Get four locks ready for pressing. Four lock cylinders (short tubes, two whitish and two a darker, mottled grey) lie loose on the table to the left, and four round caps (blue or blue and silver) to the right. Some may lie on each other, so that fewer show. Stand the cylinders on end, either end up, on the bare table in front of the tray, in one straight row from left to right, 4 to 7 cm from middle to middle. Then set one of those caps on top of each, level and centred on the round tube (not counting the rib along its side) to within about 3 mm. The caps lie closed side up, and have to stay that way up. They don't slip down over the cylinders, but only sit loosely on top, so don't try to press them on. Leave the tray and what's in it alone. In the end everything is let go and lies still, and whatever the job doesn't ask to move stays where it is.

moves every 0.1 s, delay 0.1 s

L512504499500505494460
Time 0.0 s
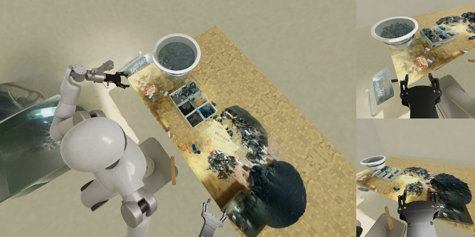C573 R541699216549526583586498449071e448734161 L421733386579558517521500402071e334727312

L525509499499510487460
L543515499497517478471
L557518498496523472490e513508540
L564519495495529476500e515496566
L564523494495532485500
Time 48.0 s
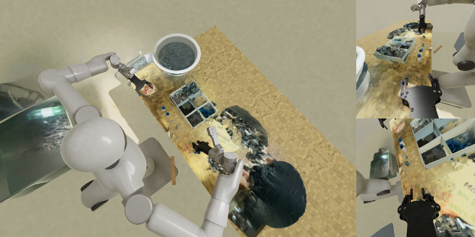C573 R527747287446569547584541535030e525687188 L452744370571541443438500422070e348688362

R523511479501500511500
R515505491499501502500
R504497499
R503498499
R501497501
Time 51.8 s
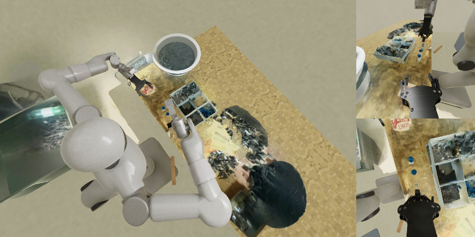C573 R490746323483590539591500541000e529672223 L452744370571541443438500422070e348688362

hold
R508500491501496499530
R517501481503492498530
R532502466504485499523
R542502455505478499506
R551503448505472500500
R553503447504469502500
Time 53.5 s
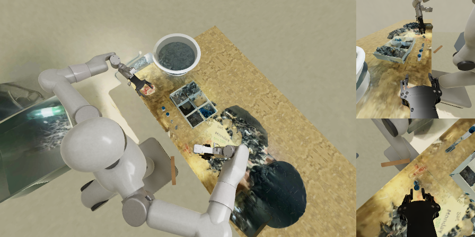C573 R532753277452587509507494600029e528669205 L452744370571541443438500422070e348688362

hold
R498507501500500502500
R496513501499499503500
R496515500
R496514501
R497510500
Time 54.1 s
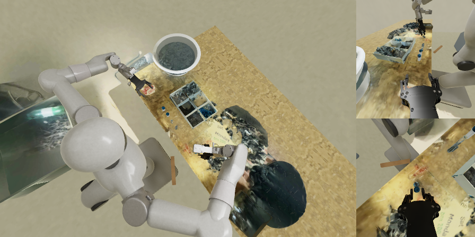C573 R531757278450586508506495600029e528670207 L452744370571541443438500422070e348688362

R498507499
R498503500500500500471e499496502
R499502500500500500471e499496502
R500499500500500500481
R500500500501500500481
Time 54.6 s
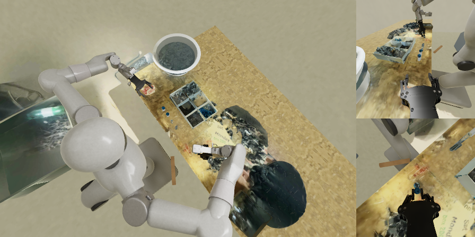C573 R530760278450586508507495600020e528670208 L452744370571541443438500422070e348688362

R500500500501500500481
R502492500
R505485499
R495483514500502494490
R482484530500505488490
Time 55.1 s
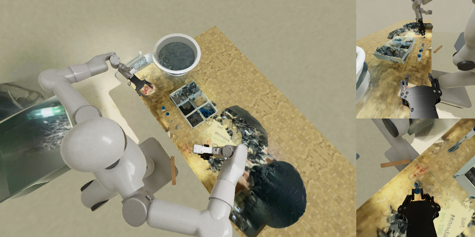C573 R531756278451587508508495600020e528668209 L452744370571541443438500422070e348688362

R468482543499504484490
R463482548498504482490
R460483551497504481490
R460485550496505480490e486477549
R457492550495504480490e481483562
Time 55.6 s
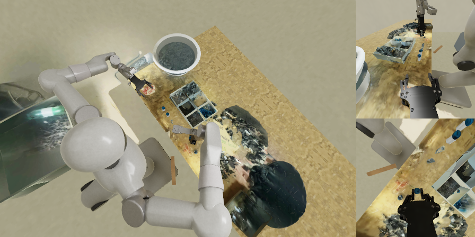C573 R516749301481598508519496598020e522656221 L452744370571541443438500422070e348688362

R454499550494504482490
R460503543494503485490
R466504538495502486490
R476504526496501491490
R482503516497500495490
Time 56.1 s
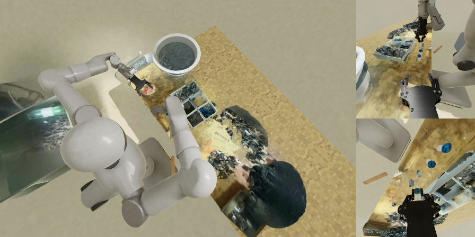C573 R498748322509600498527499596020e510650251 L452744370571541443438500422070e348688362

R493501508499501497490
R496501503
hold
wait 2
R493502502500500500505
R486504504
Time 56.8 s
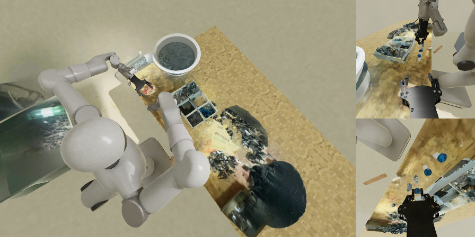C573 R494749325513599496528500596020e505651258 L452744370571541443438500422070e348688362

R484506504500499500508
R487508504
R493508502500500501509
R497507500
R500503500
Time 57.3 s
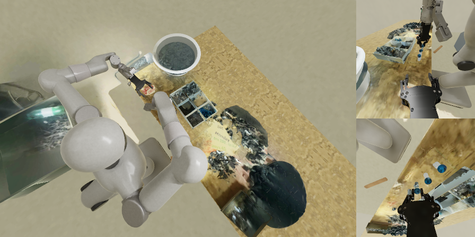C573 R489752327513599496527500596021e504652261 L452744370571541443438500422070e348688362

hold
Re503505500
Re503505500
hold
hold
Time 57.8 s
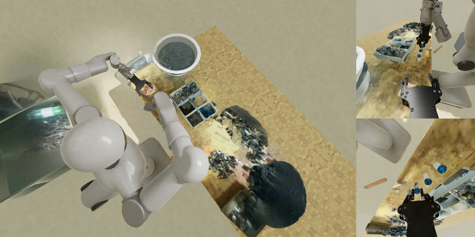C573 R489752327512599496527500596021e505654261 L452744370571541443438500422070e348688362

hold
hold
hold
hold
hold
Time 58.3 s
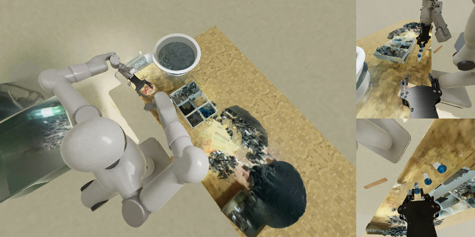C573 R489752327512599497528500596021e505654261 L452744370571541443438500422070e348688362

R500501500500500500514
R500501500500500500512
R500500500500500500507
hold
hold
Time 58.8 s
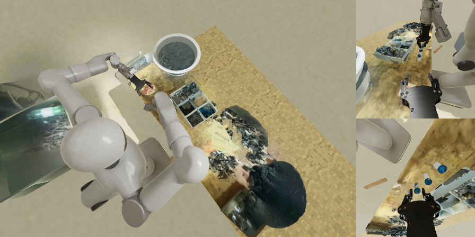C573 R489752327512599496528500596032e506654259 L452744370571541443438500422070e348688362

hold
R500491500
R500483500
R512482489505509506500
R524485477510519513500
R537492462513528517500
R540500452514532520500
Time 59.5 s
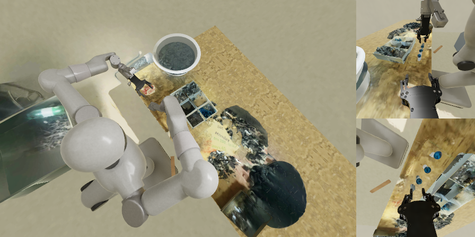C573 R495746320501600505545495589032e514654244 L452744370571541443438500422070e348688362

R541506446515533521500e541552387
R540509446517534520500e520561382
R539513445519534518500
R540513445519534516500
R534511452517529513500
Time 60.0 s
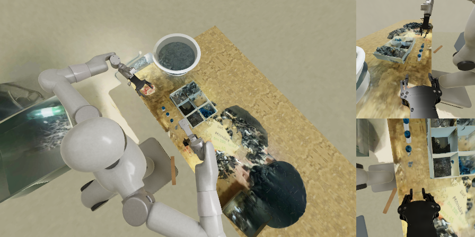C573 R515749295482589542588495548032e525676191 L452744370571541443438500422070e348688362

R529510458514524509500
R519508471510517506500
R512507481507512504500
R504505491503505502500
R500503496
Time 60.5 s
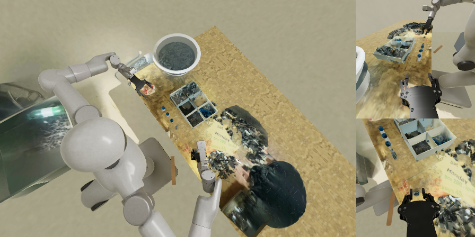C573 R526752280490576564599499517032e508687164 L452744370571541443438500422070e348688362

hold
hold
R498508499
R496516499
R497517498
R498514499
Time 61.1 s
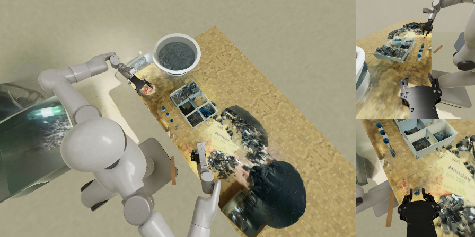C573 R525756279490576564599500516032e508687163 L452744370571541443438500422070e348688362

R499510500
R500507500
R500504500500501500469
R501502500500501500469
R499501500500500500481
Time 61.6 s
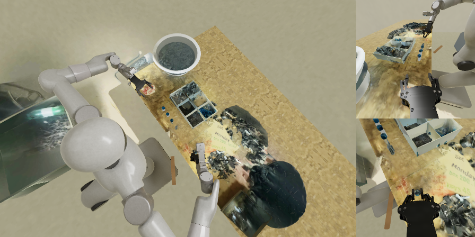C573 R525759279490576564599500516019e508687163 L452744370571541443438500422070e348688362

R499500500500500500483
R499500500500500500483
R500500500500500500483
R500492500
R500484500
R490481514501497500490
R480483526501494500490
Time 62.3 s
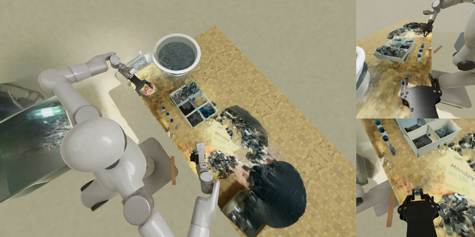C573 R524756279489577564599501516018e509687164 L452744370571541443438500422070e348688362

R469485537500491499490
R464485543500490498490
R460486546500488499490e531503543
R460487546501488499490e529507547
R463495540500490501490
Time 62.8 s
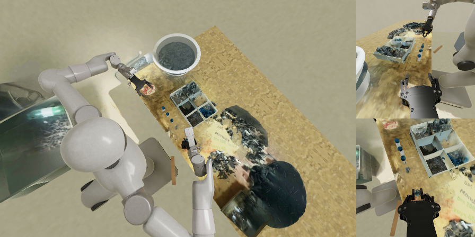C573 R509748299481576562595499530018e520685179 L452744370571541443438500422070e348688362

R468498533500491501490
R480498524500494500490
R487499516500496500490
R495500508e503506510
R498500503e501507503
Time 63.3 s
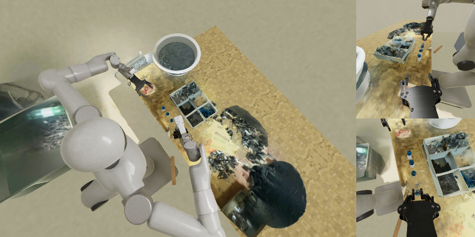C573 R498747312474576559591500541018e528686194 L452744370571541443438500422070e348688362

hold
hold
hold
hold
R497501506500500500505
R495502512
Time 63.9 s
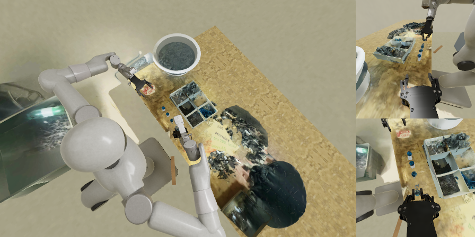C573 R497748312474576559591500541018e528688195 L452744370571541443438500422070e348688362

R494505513500500500508
R494508511
R496508506500500500509
R498506502
R500503500
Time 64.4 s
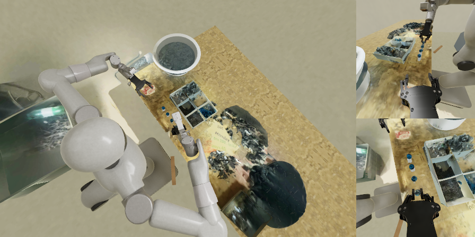C573 R495750317474576559591500541019e529689201 L452744370571541443438500422070e348688362

hold
hold
hold
R500501500500500500514
R500501500500500500514
R500500500500500500510
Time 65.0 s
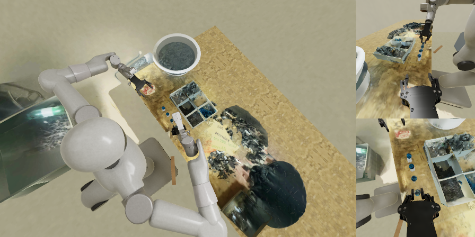C573 R495751317474576559591500541026e529689201 L452744370571541443438500422070e348688362

hold
hold
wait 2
R500492500
R500483500
R505476489501500500539
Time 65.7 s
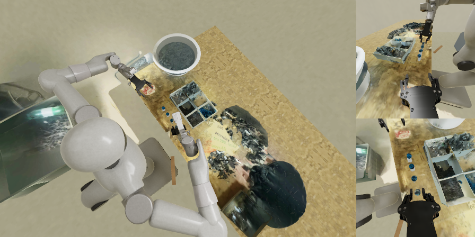C573 R495749317474576559591500540032e529689199 L452744370571541443438500422070e348688362

R511476478501500500539
R517476471500500499526
R517474469500500499508
R514479477e488499472
R510486485e491502481
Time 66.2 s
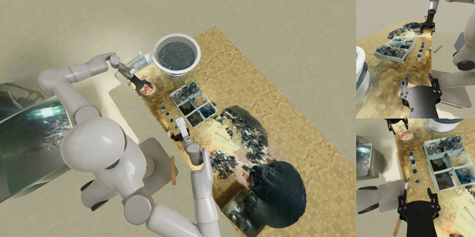C573 R500738305473576559591500542070e525685188 L452744370571541443438500422070e348688362

R503495492
R501498497
hold
hold
hold
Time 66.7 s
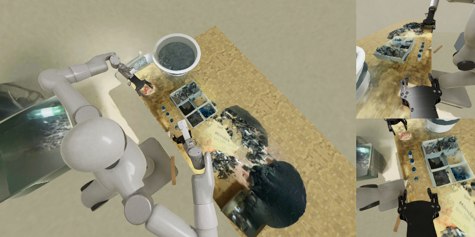C573 R502736302473576559591500541070e523685184 L452744370571541443438500422070e348688362

hold
hold
hold
hold
hold
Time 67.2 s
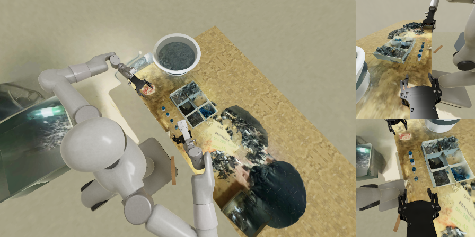C573 R502735302474576559591500541070e523685184 L452744370571541443438500422070e348688362

hold
hold
hold
hold
hold
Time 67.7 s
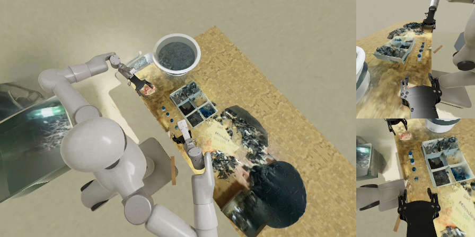C573 R502735302474576559591500541070e523685184 L452744370571541443438500422070e348688362

done
